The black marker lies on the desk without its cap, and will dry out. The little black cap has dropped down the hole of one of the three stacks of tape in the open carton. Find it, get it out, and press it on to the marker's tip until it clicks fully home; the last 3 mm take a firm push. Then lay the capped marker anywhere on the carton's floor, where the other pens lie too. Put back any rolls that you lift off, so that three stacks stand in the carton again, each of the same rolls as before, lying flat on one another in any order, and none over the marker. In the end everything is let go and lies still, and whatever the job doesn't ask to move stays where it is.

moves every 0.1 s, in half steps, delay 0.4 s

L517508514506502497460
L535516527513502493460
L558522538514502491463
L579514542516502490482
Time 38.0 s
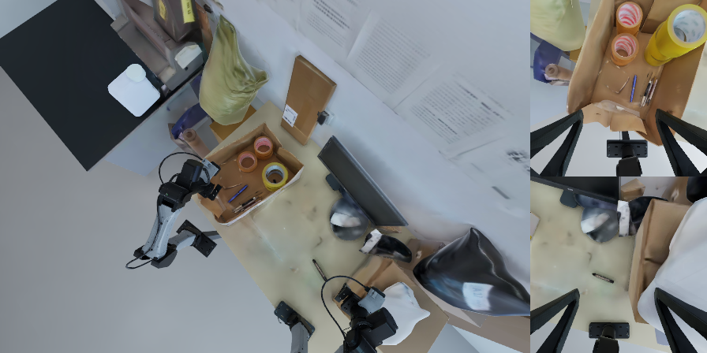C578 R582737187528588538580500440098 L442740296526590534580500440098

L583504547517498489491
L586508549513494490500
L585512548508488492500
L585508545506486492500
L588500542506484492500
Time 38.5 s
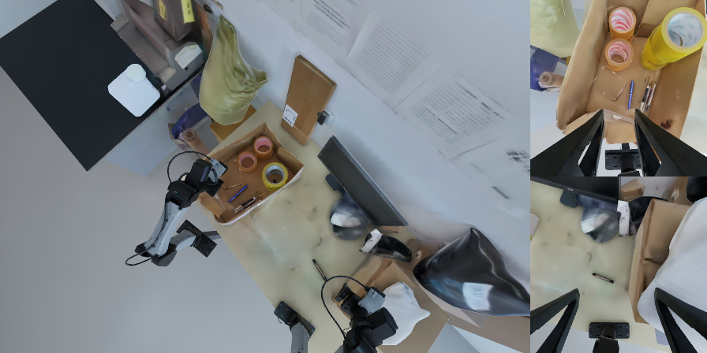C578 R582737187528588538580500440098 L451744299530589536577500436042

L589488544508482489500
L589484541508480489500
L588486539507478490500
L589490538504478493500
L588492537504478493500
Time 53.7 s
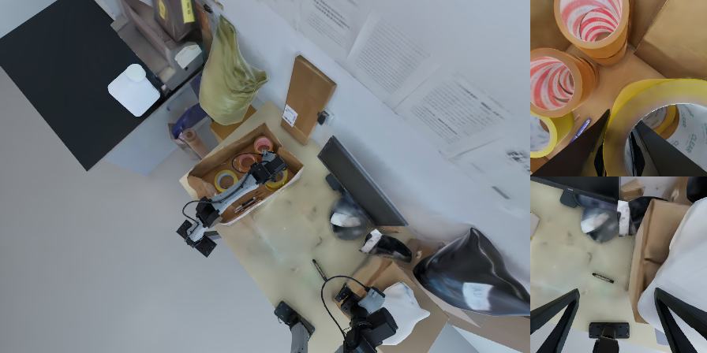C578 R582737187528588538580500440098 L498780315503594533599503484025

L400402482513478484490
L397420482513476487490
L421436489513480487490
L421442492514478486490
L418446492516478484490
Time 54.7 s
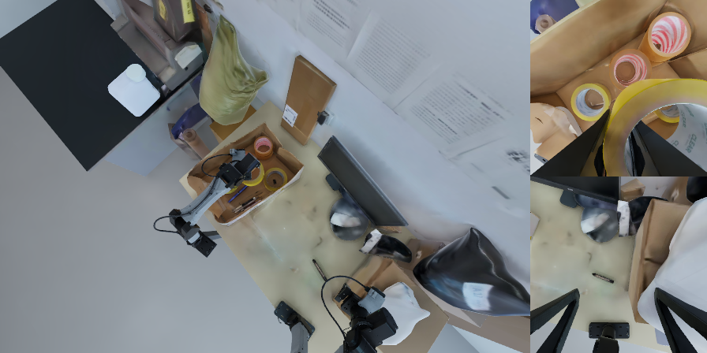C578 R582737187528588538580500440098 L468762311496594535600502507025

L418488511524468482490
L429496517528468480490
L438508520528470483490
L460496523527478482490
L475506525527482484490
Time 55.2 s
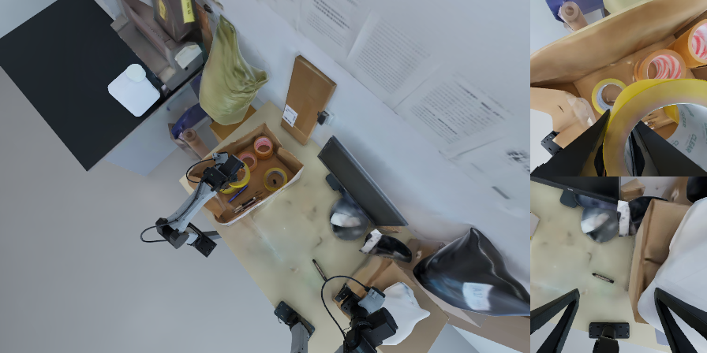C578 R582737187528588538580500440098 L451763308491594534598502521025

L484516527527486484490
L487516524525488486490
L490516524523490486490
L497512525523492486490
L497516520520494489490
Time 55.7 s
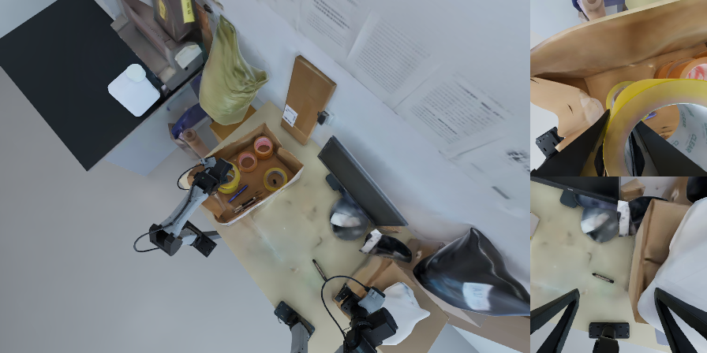C578 R582737187528588538580500440098 L440772306486593534594501534025

L494520511514496491490
L492514506511496494490
L492510503507498496490
L494498508510498493518
L499490513513498493518
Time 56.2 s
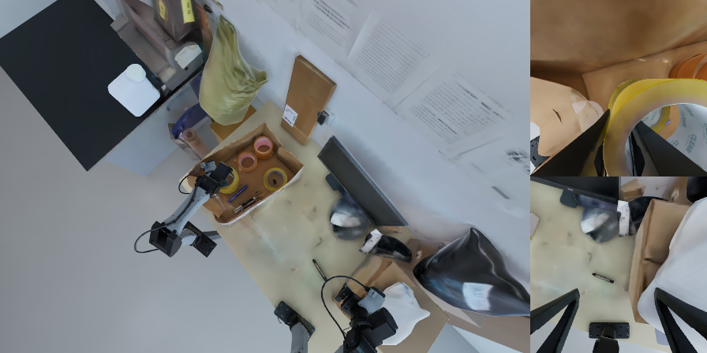C578 R582737187528588538580500440098 L437784304484594531593504537025

L500486517514498491515
L497488511510498493500
L494488508508498494500
L494488506508498494500
L494460503508498494500
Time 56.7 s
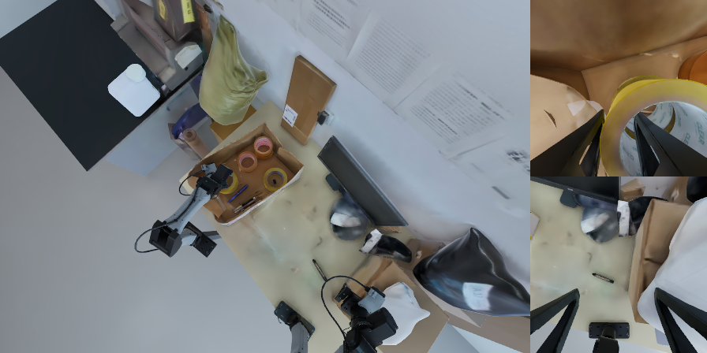C578 R582737187528588538580500440098 L437787303483594530593505537041

L496430501506500494500
L516390496504508493500
L535366484501516493500
L555392479497522494500
L566432470489526497500
L568474469480526503500
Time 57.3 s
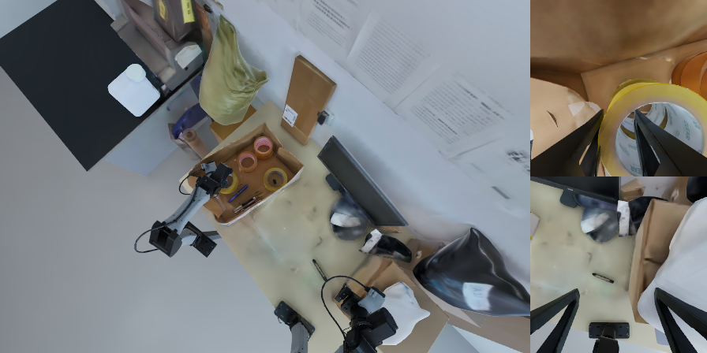C578 R582737187528588538580500440098 L438783305485594532593503537041

L547496473479520504500
L552500479482518501500
L561498484484518499500
L579496491486522497500
L564500490486518497500
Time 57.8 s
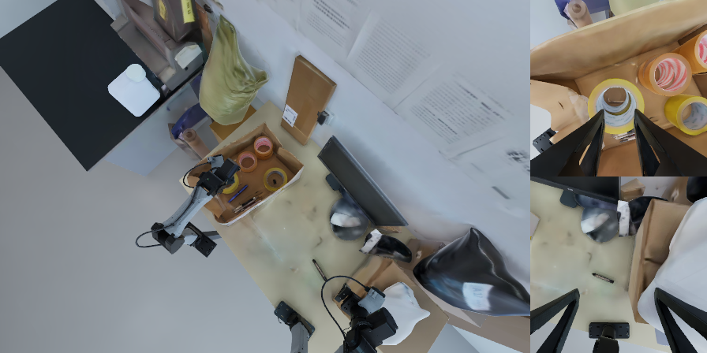C578 R582737187528588538580500440098 L451764306492593536597499525041

L561506490486518497500
L564510490484518499500
L579514494484520499500
L564514490484516499500
L559522489484516499500
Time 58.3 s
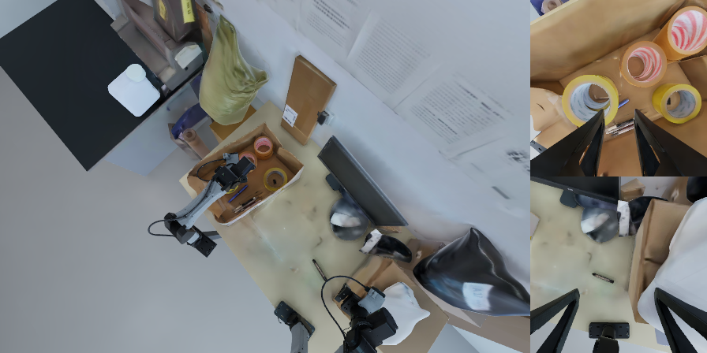C578 R582737187528588538580500440098 L465764307495595532599500515041

L558526490484514499500
L572530496484516499500
L557528491486514500500
L549540490486514500500
L544548490486512500500
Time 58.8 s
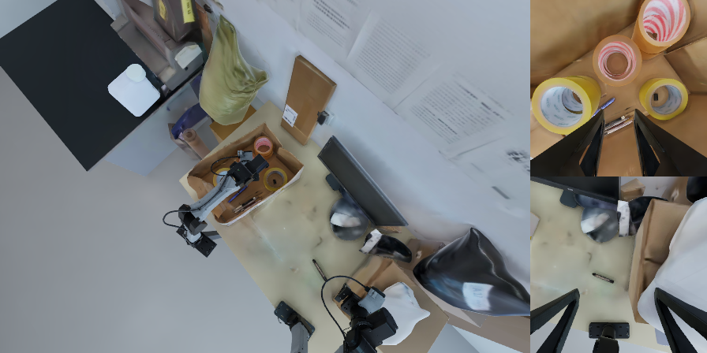C578 R582737187528588538580500440098 L479767309497596529600501507041

L552554496484512499500
L548548494487510499500
L535548493489510497500
L523542491492508494500
L518538496493506493500
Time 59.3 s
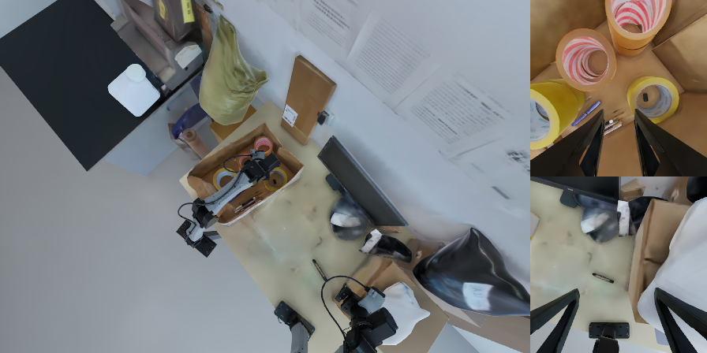C578 R582737187528588538580500440098 L490774311498597525600502502041

L516542496494506494500
L517538497494506494500
L516536496494506494500
L516534496494506494500
L514534494493506496500
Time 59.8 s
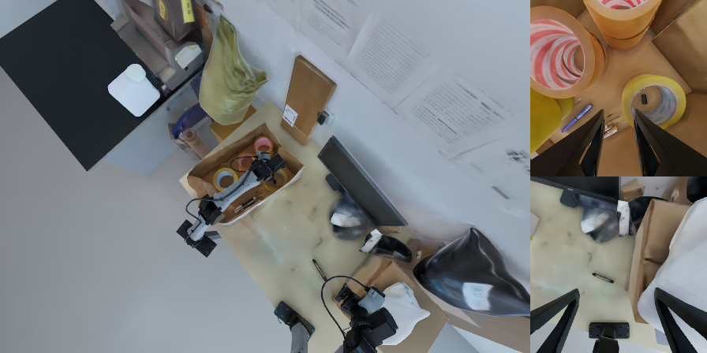C578 R582737187528588538580500440098 L495783311496598521600504500041

L514534494493506496500
L513536493493506496500
L511534492493506496500
L510528490493506496500
L511520492493506496500
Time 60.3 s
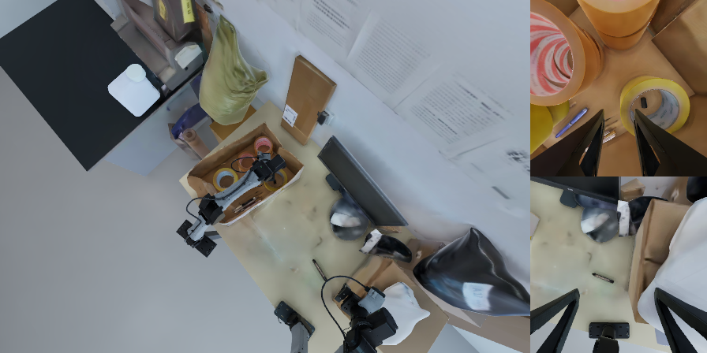C578 R582737187528588538580500440098 L496786312497598521600503500041

L510518490493506496500
L508516492493506496500
L508516492493506496500
L507516490493506496500
L507516490493506496500
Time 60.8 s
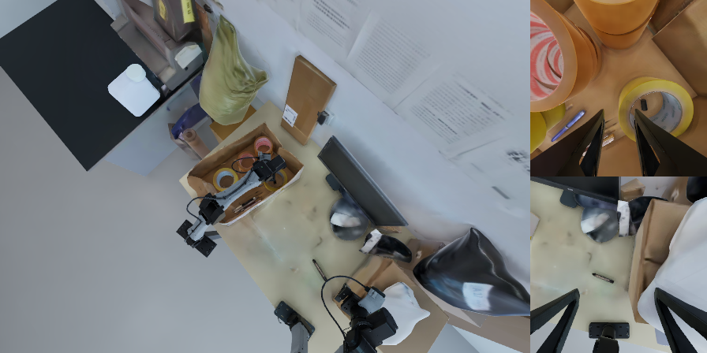C578 R582737187528588538580500440098 L496789312498598521600503500041

L507516490492506497500
L507516490493506499500
L507516490493506499500
L507514490494506497500
L507512490494506497500
L506510492494506497500
L506510492494506497500
L506512492494506497500
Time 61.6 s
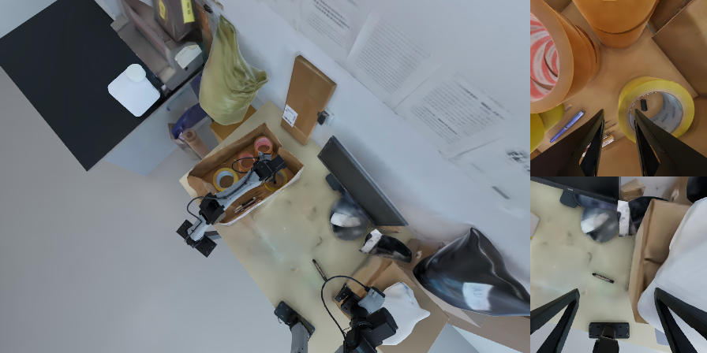C578 R582737187528588538580500440098 L496789312498598521600503499041

L506512492494506497500
L506510492494504497500
L506512492494504497500
L506512492494506497500
L506510492494506497500
L506510492494504497500
L506510492494504497500
L506510492494504497500
L506512492494506497500
L506510492494506497500
L508528489494504497500
L511544489494504497500
L511556486494504497500
L514556489496504496500
L514550494497502494500
L511548494496502496500
L510538496496502496500
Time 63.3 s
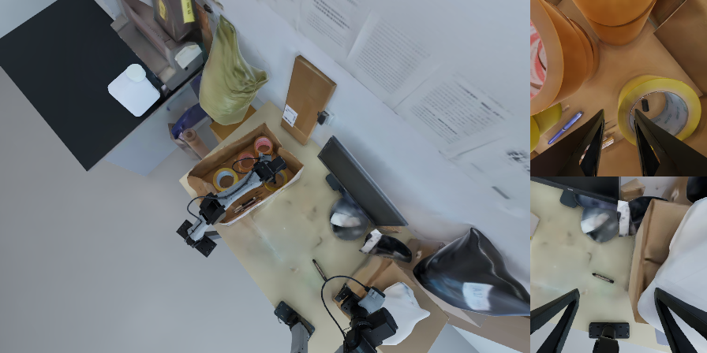C578 R582737187528588538580500440098 L497792311497598520600503498041

L510530496497502494500
L507522496496502496460
L506518494496502496460
L501514496497500497478
L500514494494500497478
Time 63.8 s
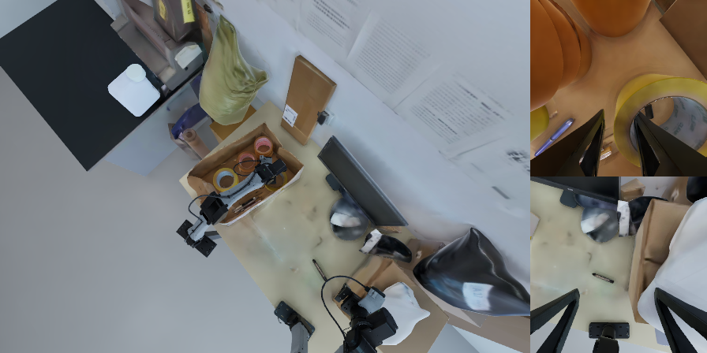C578 R582737187528588538580500440098 L497799310498598520600503497041

L503486497497500494478
L504456499499502493490
L506426500500502489490
L508426503501502487490
L507406513507504482479
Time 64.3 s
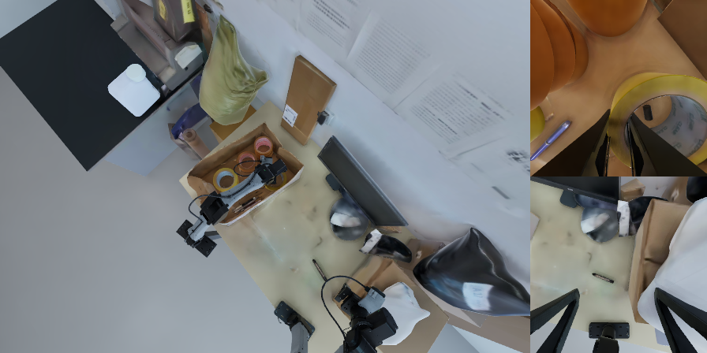C578 R582737187528588538580500440098 L498800311499598520600502497023

L499392518508506477479
L497370523513508473479
L501368524514506472490
L494346528520506466490
L486336528521508465490
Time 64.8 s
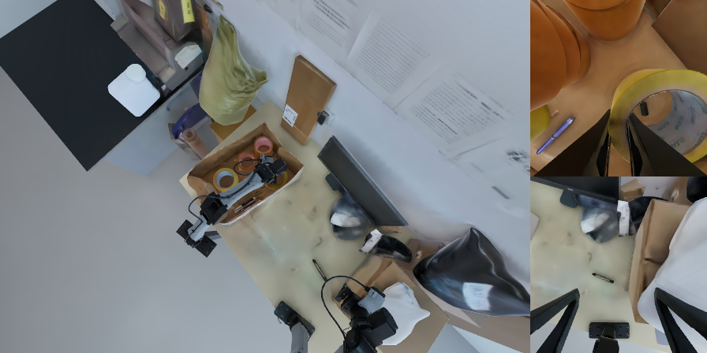C578 R582737187528588538580500440098 L498796311499598520600502496022

L489356520520506469490
L483356520520508469490
L489380514517508472490
L476374516518508473490
L462364516521508473490
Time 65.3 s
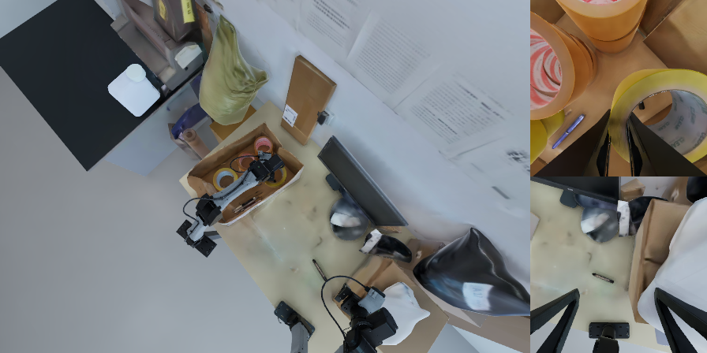C578 R582737187528588538580500440098 L496785313505597523600497492022

L452352514524508470490
L459368510523508472490
L451378504521508476490
L443392500520508477490
L432396497520508480490
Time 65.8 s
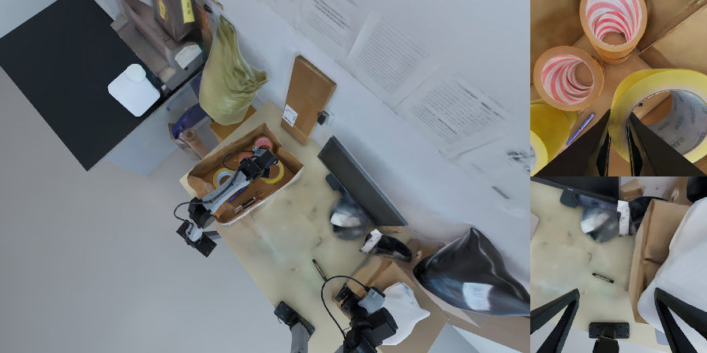C578 R582737187528588538580500440098 L492774316511595529599492489022

L446404500518508479490
L443404497520506480490
L438414492518506482490
L425422485516506484490
L438424489517506483490
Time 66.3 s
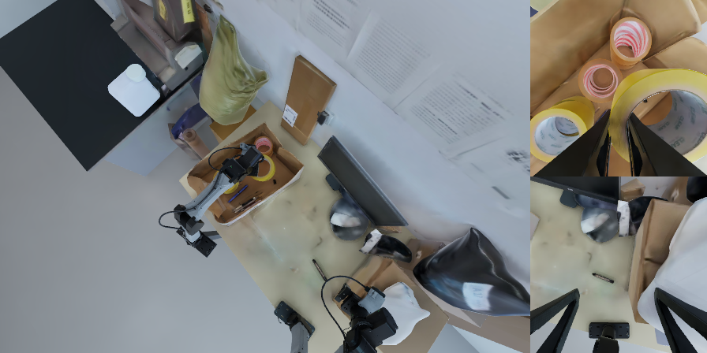C578 R582737187528588538580500440098 L480762317515593534598489486022

L435432486514504486490
L434442482513504487490
L422452476508502492490
L434452479508502489490
L436462479506500492490
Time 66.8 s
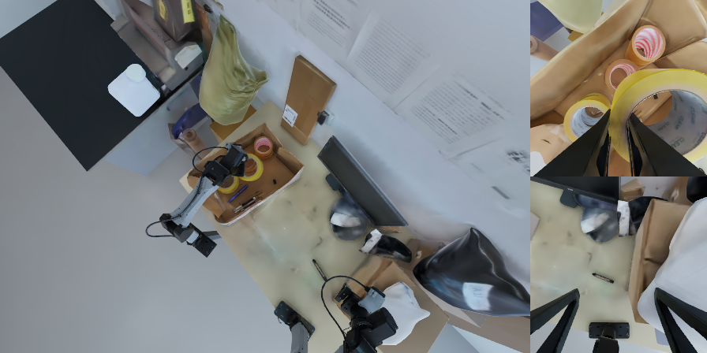C578 R582737187528588538580500440098 L466756316514592536599491486022

L436476476501498493490
L429492472496496496490
L445488476497498494490
L453500482494498494490
L463514486490498496490
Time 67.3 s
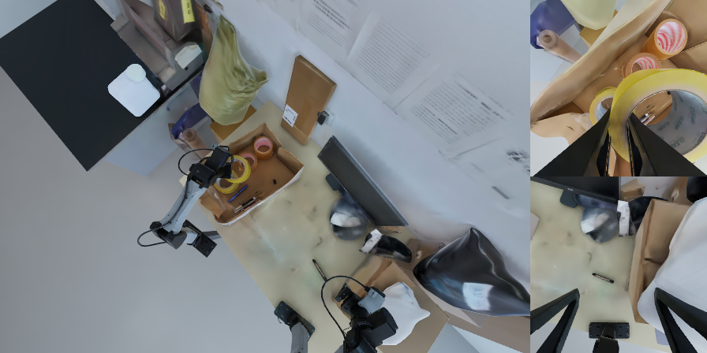C578 R582737187528588538580500440098 L452755313509594534599494488022

L475524494494498494490
L486528503499498493490
L496532501500502492490
L501530507503502492490
L500524506503502492490
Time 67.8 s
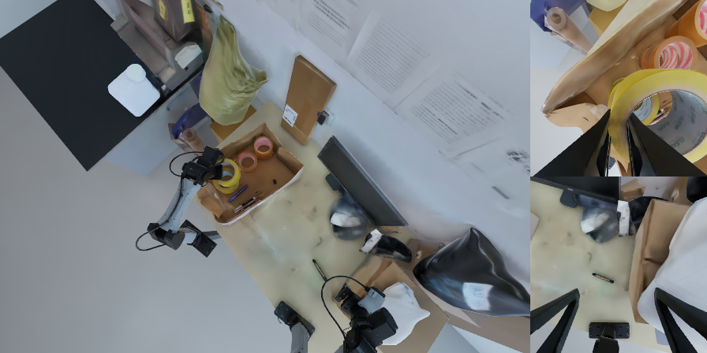C578 R582737187528588538580500440098 L440762310502597524600500494022

L500520503501500493490
L499518499500500494520
L499516499500500494520
L499516499500500494517
L500506503503500494500
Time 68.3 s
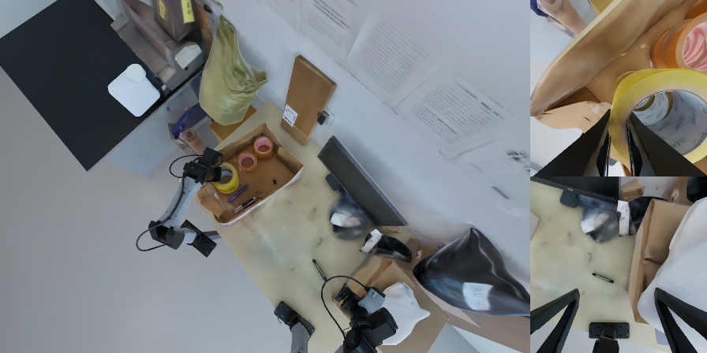C578 R582737187528588538580500440098 L437769308499598518600502494022

L501502504503500494500
L500502503503500494500
R484508510499488499460 L499474501503500494500
R472518520499478499460 L500444500503502494500
R463526523497470497465 L507416499510500490500
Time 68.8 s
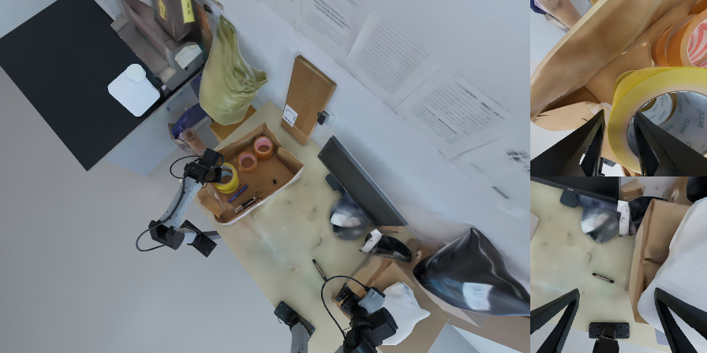C578 R582737187528588538580500440098 L437771308499598518600502494040

R463524523499468496485 L511404492514500486500
R467516521501468493492 L510408479514500486500
R472516523503468492500 L528416475511502483500
R473518521504466493500 L551414474514506480500
R473520521504466493500 L566416476514508477500
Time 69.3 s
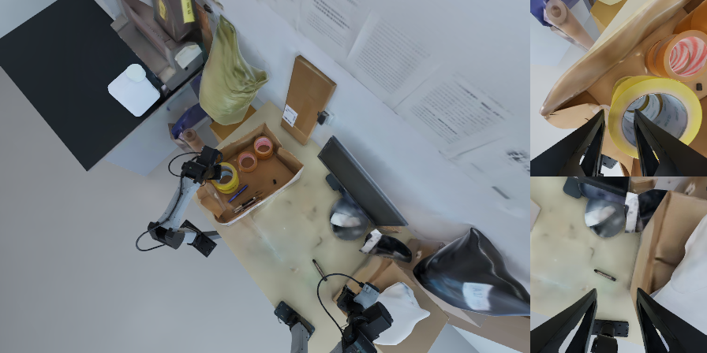C578 R578741189523590537585500447048 L439763311502597524600500494040

R482510518504474493500 L548442477508504480500
R480512520504474493500 L552462482501502482500
R482516518504472493500 L564478484497502483500
R477526517504468493500 L588476486497506480500
R480516514506474494500 L568484489496504484500
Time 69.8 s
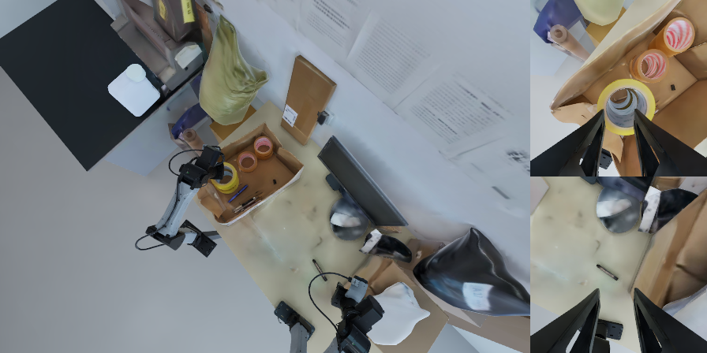C578 R573747191518591538593498462045 L447749310509594533599494490040

R482514516506474494500 L565494489493502484500
R483516517507472493500 L568500489490498484500
R480526517506468494500 L586504487487500482500
R483518514506474494500 L568502489490500484500
R484516516506472494500 L565510489487496484500
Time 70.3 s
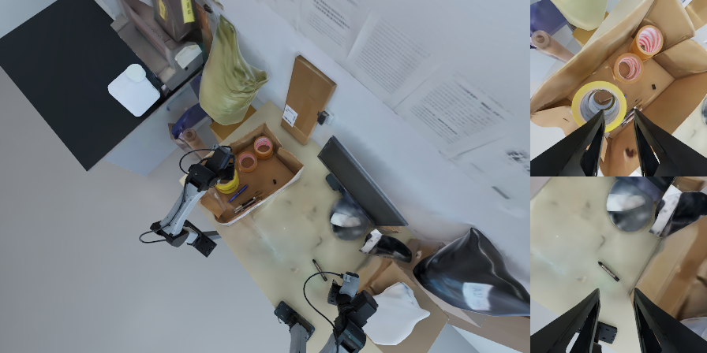C578 R571752193514591538597496475045 L459745309516593533598487487040

R484520516507470493500 L566516490487494484500
R482530513506466494500 L583522490486492483500
R483520511506474494500 L566516493487494484500
R486518514507472493500 L568520497487492484500
R486522514507470493500 L568522500487488484500
